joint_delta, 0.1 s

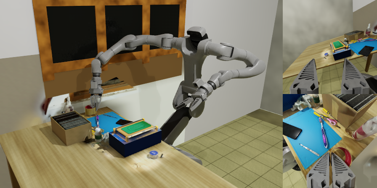R joints 11 -61 -119 -71 56 -31 45, 359 -381 47, 26 27 -93, 73 -68 0, 8. L joints 160 22 -14 -168 -7 27 10, 110 247 189, 93 -3 -37, -14 -95 -28, 119. Base. Camera 1238 1176 808, -61 -72 -34, -76 65 0

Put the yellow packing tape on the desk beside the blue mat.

R479488530492480497500492 B500500500
